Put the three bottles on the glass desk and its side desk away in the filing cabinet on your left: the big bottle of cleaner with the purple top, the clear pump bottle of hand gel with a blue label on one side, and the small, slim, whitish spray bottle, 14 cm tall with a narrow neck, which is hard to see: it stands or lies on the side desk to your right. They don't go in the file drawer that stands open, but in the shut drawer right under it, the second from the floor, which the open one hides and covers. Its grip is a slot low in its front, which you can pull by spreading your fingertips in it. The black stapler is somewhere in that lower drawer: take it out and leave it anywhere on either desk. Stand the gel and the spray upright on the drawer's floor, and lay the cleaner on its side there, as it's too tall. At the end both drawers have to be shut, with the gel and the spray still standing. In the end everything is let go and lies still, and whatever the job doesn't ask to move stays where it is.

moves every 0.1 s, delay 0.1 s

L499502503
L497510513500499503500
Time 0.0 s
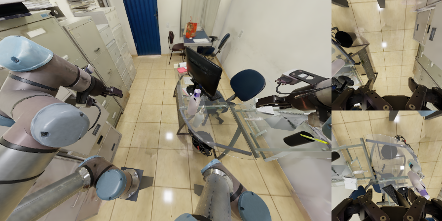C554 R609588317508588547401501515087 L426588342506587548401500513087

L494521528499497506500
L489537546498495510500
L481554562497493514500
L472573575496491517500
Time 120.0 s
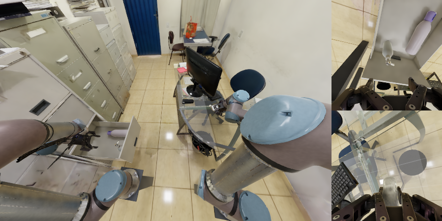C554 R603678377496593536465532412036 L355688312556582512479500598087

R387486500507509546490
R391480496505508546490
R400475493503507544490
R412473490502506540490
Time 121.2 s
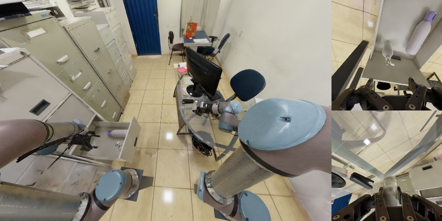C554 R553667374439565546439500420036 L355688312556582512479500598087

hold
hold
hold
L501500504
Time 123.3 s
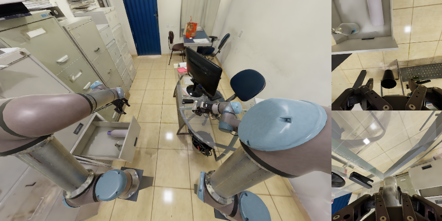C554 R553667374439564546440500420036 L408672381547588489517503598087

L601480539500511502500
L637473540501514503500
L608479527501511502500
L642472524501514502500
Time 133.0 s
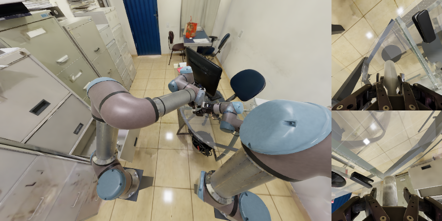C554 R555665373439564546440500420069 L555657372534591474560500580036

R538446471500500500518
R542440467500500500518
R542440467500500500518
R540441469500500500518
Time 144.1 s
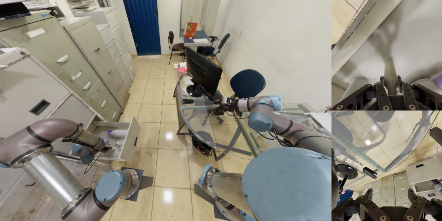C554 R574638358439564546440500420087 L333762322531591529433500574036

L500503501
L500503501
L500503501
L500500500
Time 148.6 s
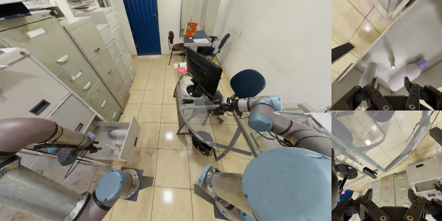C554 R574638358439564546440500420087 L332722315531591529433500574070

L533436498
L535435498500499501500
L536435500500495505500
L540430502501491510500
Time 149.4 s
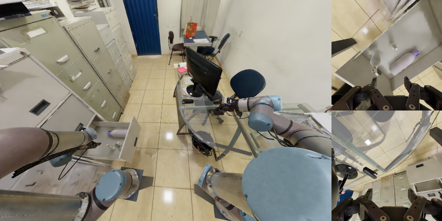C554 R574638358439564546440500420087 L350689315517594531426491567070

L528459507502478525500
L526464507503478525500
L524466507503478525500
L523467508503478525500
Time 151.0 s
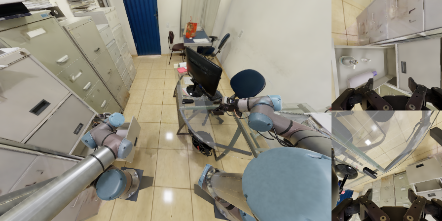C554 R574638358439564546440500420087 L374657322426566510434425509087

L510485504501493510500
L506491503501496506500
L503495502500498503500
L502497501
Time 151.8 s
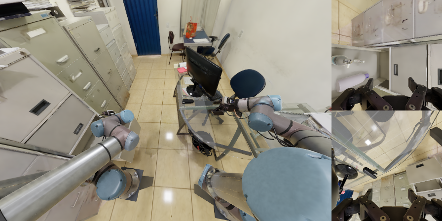C554 R574638358439564546440500420087 L377652323418558504442418503087

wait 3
L501502501
L506507506
L514515514
L523525522
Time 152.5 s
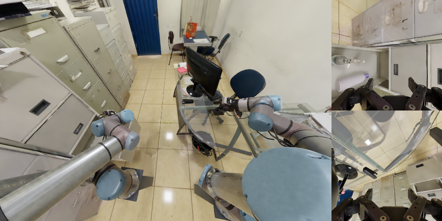C554 R574638358439564546440500420087 L377653324418558504443418503087

L532536530
L540549536
L547561539
L552574540
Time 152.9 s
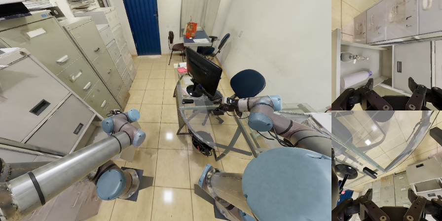C554 R574638358439564546440500420087 L384660330418558504443418503087

L555585538
L555596533
L554604526
L550609517
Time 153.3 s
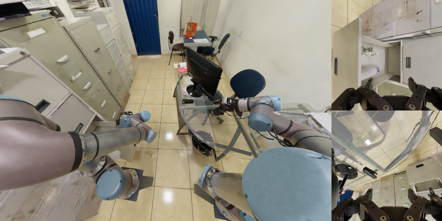C554 R574638358439564546440500420087 L397679340418558504443418503087

L544611509
L537610501
L529604494
L522596490
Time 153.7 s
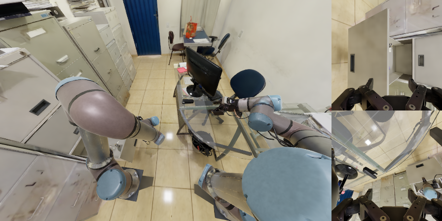C554 R574638358439564546440500420087 L408705343418558504442418503087

L515584487
L510568487
L506550489
L503532492
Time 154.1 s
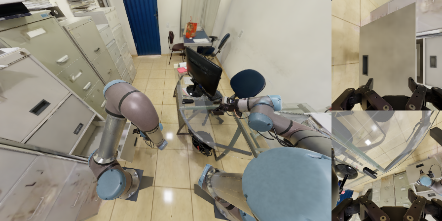C554 R574638358439564546440500420087 L413726341418558504442418503087

L501519495
L500510497
L500505498
L500502499
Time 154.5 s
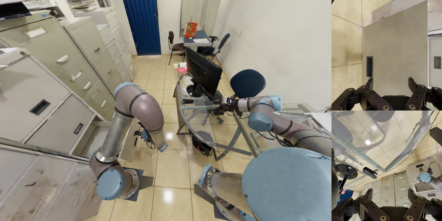C554 R574638358439564546440500420087 L413732339418558504442418503087

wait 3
L496500500
L492500500
L486500500
L481500500
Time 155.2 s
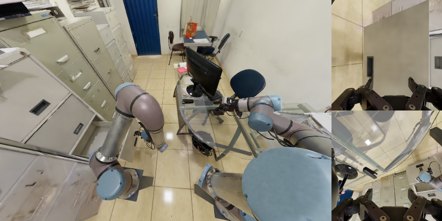C554 R574638358439564546440500420087 L413732339418558504442418503087

L478499500
L477499501
L477499501
L478499501
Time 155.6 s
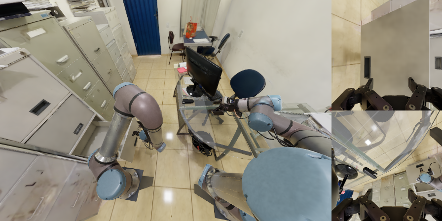C554 R574638358439564546440500420087 L408732340418558504442418503087

L482499500
L485500500
L488500500
L490500500
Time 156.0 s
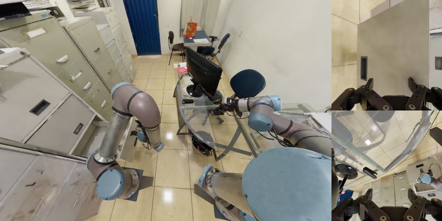C554 R574638358439564546440500420087 L404732340418558504442418503087

L492500500
L492499499
L493499499
L492499499
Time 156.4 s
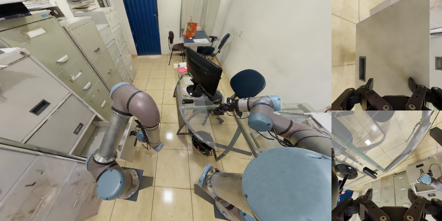C554 R574638358439564546440500420087 L402732340419558504442418503087

L491499500
L489499500
L488499500
L486499500
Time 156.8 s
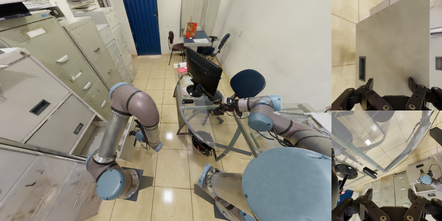C554 R574638358439564546440500420087 L401732340419558504442419503087

L484499500
L482499500
L479500500
L476500500
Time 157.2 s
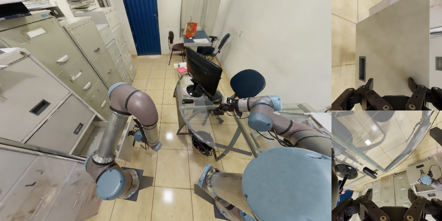C554 R574638358439564546440500420087 L398732340419558504442419503087

L475500500
L474500500
L475499500
L475499500
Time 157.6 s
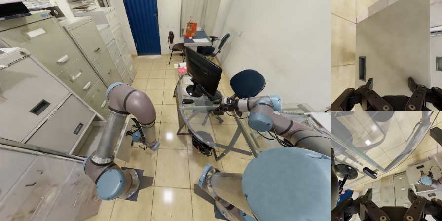C554 R574638358439564546440500420087 L392732341419558504442418503087

L474499499
L474499499
L473499499
L473500499
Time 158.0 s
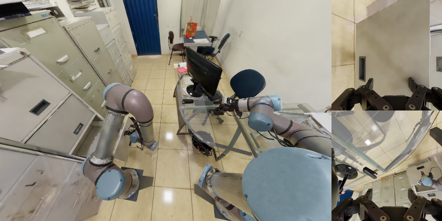C554 R574638358439564546440500420087 L387732341419558504442419503087

L473500500
L473500500
L474500500
L474499500
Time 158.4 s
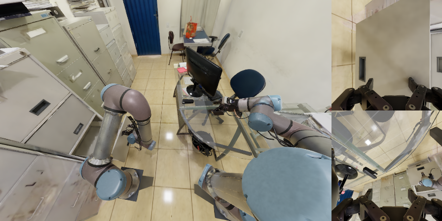C554 R574638358439564546440500420087 L381733341419558504442418503087

L474499499
L474499499
L473499499
L473499499
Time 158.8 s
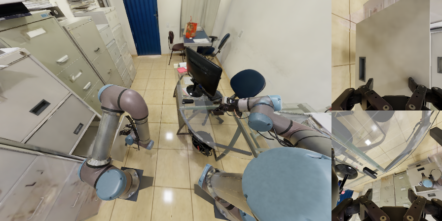C554 R574638358439564546440500420087 L375733342419558504442419503087

L473500499
L473500500
L474500500
L474500501
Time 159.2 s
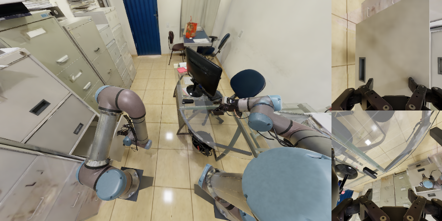C554 R574638358439564546440500420087 L369733341419558504442418503087

L474500501
L474500501
L474500501
L474499500
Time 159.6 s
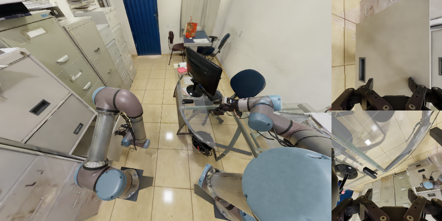C554 R574638358439564546440500420087 L363733342419558504442418503087

L474499500
L474499500
L474499500
L474500500
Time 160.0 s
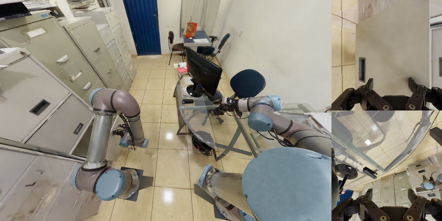C554 R574638358439564546440500420087 L357733342419558504442418503087

L474500501
L474500500
L474500500
L473500500
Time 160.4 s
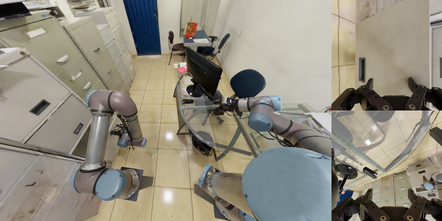C554 R574638358439564546440500420087 L351733342419558504442418503087

L473500500
L473499500
L474499500
L474499500
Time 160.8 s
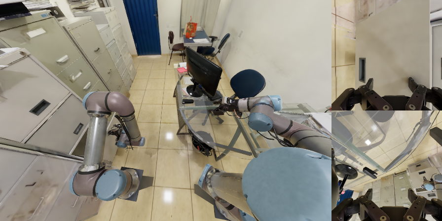C554 R574638358439564546440500420087 L345733343419558504442418503087

L474499501
L474500501
L474500501
L474500501
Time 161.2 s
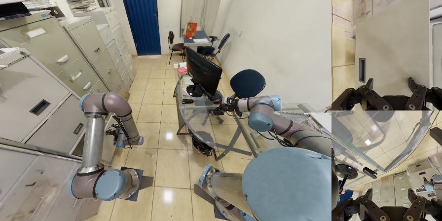C554 R574638358439564546440500420087 L340733343419558504442418503087

L474500500
L474500500
L474500500
L474500500
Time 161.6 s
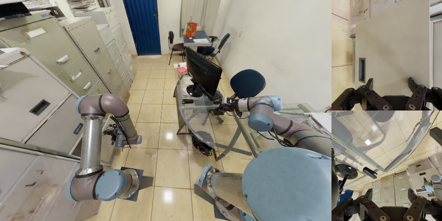C554 R574638358439564546440500420087 L334733343418558504442418503087

L474500500
L474500500
L474500500
L474499500
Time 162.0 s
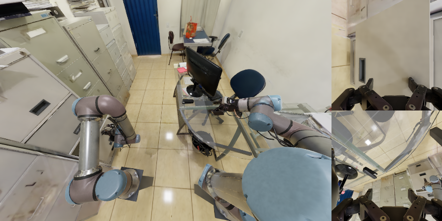C554 R574638358439564546440500420087 L328733343419558504442418503087

L473499500
L473499500
L474499500
L474500500
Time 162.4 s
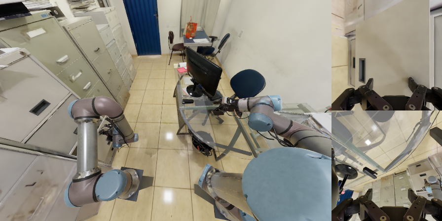C554 R574638358439564546440500420087 L322733344419558504442418503087

L474500500
L474500500
L474500500
L474500500
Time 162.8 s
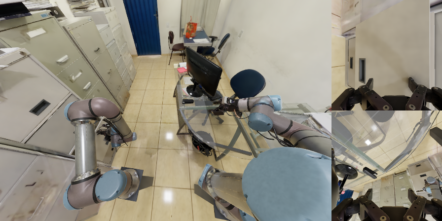C554 R574638358439564546440500420087 L316733344419558504442418503087

L474500500
L473500500
L474500500
L474500500
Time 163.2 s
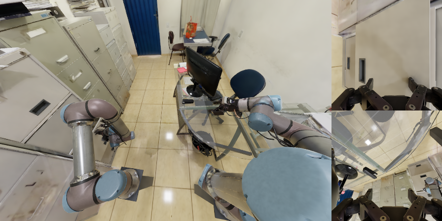C554 R574638358439564546440500420087 L310733344419558504442418503087

L474500500
L474500500
L474500500
L474500500
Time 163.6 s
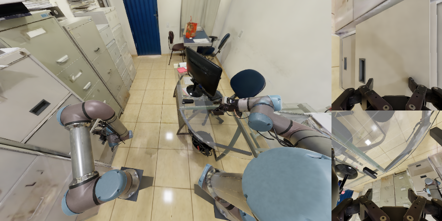C554 R574638358439564546440500420087 L304733345419558504442418503087

L473499500
L477499499
L477499499
L477499499
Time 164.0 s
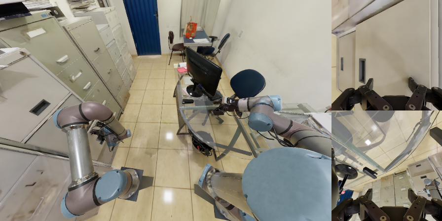C554 R574638358439564546440500420087 L298733345419558504442418503087

L481500499
L483500499
L486500499
L488500499
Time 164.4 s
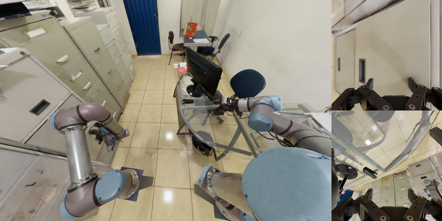C554 R574638358439564546440500420087 L294733345419558504442418503087

L490500499
L491500499
L493500499
L494500499
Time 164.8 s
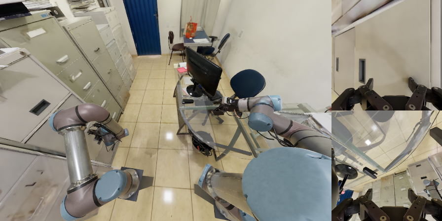C554 R574638358439564546440500420087 L292733345418558504442418503087

L494500499
L495500499
L496500498
L496500498
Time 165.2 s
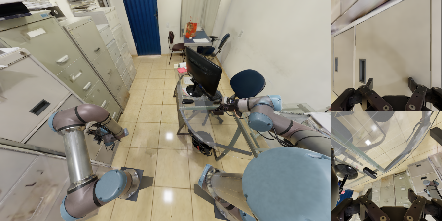C554 R574638358439564546440500420087 L291733345418558504442418503087

L496500498
L496500498
L497500498
L497500498
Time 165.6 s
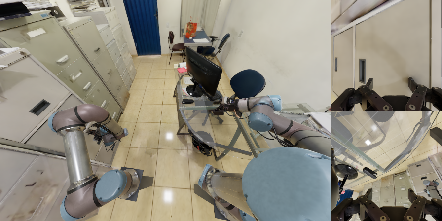C554 R574638358439564546440500420087 L290733345418558504442418503087

L497499498
L497499498
L497499498
L501495498
L505491498
L517479497
L500500500
L500500500
L495505500
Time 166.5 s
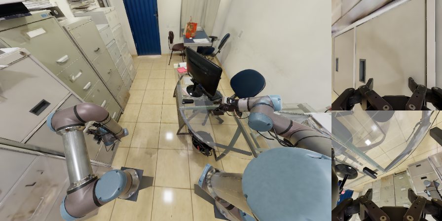C554 R574638358439564546440500420087 L292731345419558504442418503087

L495504499
L497502499
L498501499
hold
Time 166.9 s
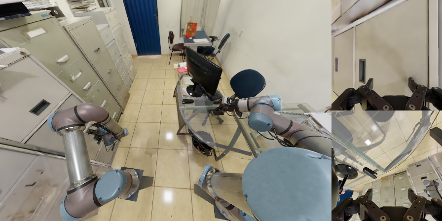C554 R574638358439564546440500420087 L291733345418558504442418503087

hold
L503496499
L507491499
L519479498
L530467499
L538458498
L544453498
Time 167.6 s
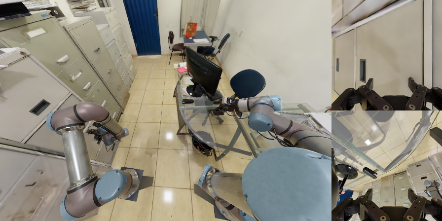C554 R574638358439564546440500420087 L294729344418558504442418503087

L539458498
L532465499
L522476499
L514485500
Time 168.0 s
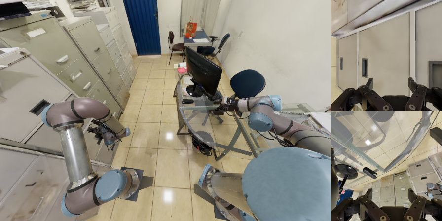C554 R574638358439564546440500420087 L303719344418558504442418503087

L508491500
L504495500
L502497500
L501498500
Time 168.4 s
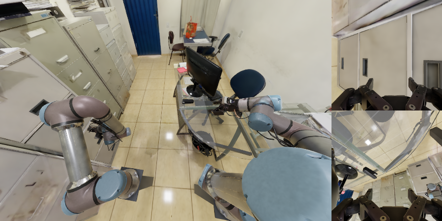C554 R574638358439564546440500420087 L306717344418558504442418503087

hold
hold
hold
hold
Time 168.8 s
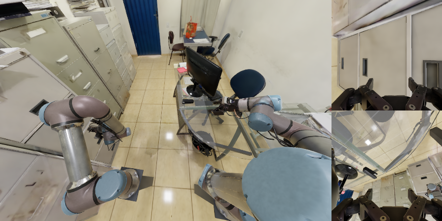C554 R574638358439564546440500420087 L306716344418558504442418503087

hold
hold
hold
hold
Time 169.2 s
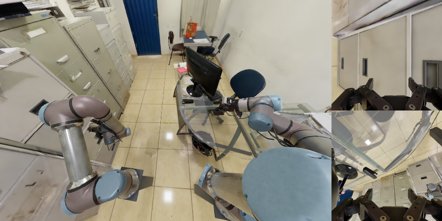C554 R574638358439564546440500420087 L306716344418558504442418503087

hold
hold
hold
hold
